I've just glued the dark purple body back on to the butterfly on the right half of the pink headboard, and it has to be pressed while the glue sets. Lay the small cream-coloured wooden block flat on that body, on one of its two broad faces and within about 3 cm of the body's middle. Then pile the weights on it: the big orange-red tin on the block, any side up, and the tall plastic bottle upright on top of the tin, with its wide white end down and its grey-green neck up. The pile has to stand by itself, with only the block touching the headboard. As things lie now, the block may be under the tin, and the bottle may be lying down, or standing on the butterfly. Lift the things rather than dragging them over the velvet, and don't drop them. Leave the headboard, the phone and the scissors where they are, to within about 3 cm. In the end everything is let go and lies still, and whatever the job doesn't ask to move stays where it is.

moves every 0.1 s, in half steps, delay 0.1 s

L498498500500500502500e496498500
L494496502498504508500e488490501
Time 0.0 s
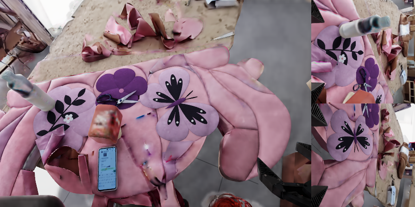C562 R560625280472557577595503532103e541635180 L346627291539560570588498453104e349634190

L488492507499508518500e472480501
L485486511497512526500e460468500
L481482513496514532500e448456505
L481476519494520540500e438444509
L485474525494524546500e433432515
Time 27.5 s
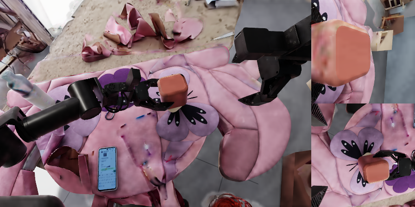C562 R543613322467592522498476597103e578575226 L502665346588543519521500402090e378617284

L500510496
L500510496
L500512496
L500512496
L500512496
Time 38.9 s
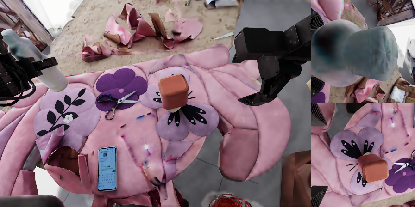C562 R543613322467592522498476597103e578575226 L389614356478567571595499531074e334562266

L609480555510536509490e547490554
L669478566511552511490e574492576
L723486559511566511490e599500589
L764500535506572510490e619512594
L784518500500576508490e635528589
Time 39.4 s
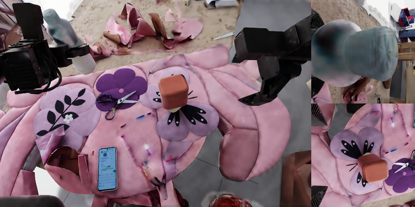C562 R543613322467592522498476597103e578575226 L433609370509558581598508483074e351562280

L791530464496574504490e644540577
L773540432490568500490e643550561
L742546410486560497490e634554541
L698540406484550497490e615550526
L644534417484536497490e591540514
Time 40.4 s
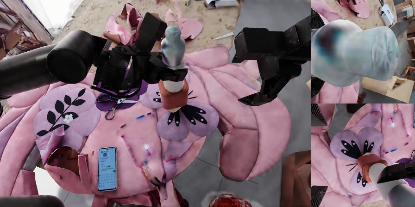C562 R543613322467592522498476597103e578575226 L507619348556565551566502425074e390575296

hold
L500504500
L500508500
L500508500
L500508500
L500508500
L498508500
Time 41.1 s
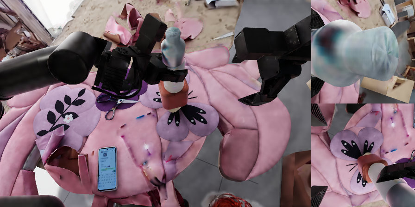C562 R543613322467592522498476597103e578575226 L507620348556565551566501425074e390576296

L500506498
L498506498
L498506500
L498508500
L498506500
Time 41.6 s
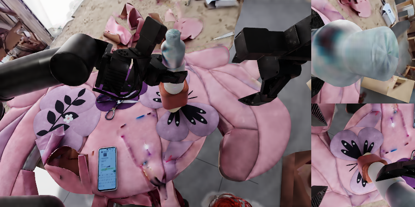C562 R543613322467592522498476597103e578575226 L507622347556565551566501425074e390576296

L498508500
L498508500
L496510500
L496510500
L496510500e496492500
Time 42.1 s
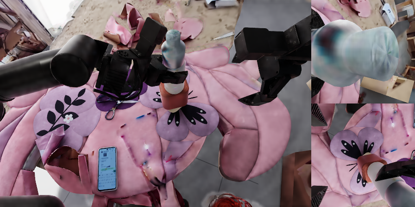C562 R543613322467592522498476597103e578575226 L507622347557565551566501425074e390577296

L496508500e498492500
L496508500
L496508498
L496508498
L496508498
L496508498
L496508500
L498506500
L498506500
L498506500
L498506500500500502530
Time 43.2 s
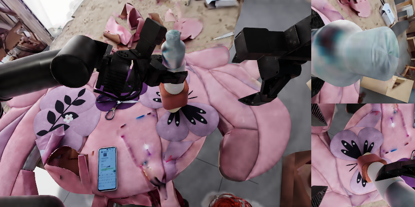C562 R543613322467592522498476597103e578575226 L507622348557565551566501425074e389576296

L498506500500500502530
L498504500500500500527
L502494500500500498514
L502494500
L502496500
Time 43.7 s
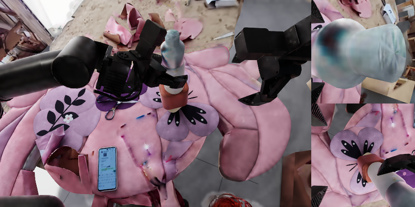C562 R543613322467592522498476597103e578575226 L506623348556565551566501425103e389576296

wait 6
L494492492
L487484487
L473468475
L460456468
L452444460
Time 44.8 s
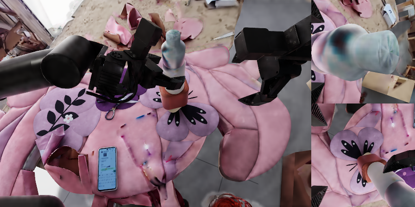C562 R543613322467592522498476597103e578575226 L502618343556566550566501425103e384574295

L446438457
L442432455
L440430455
L452444464
L465458474
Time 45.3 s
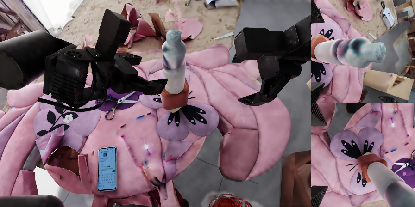C562 R543613322467592522498476597103e578575226 L489603331557565550566501425103e372568293

L481480487
L492492498
hold
hold
hold
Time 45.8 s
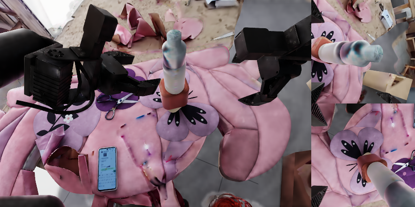C562 R543613322467592522498476597103e578575226 L487600330557565550566501425103e369567292

hold
hold
hold
hold
hold
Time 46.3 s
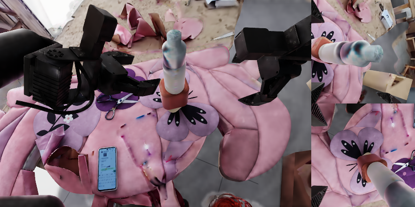C562 R543613322467592522498476597103e578575226 L487600330557565550566501425103e369567292

hold
hold
hold
hold
hold
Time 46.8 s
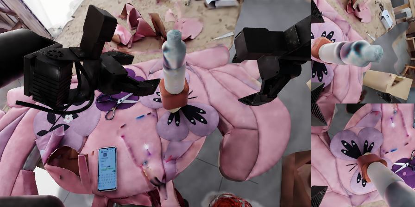C562 R543613322467592522498476597103e578575226 L487600330556565551566501425103e369567292

done
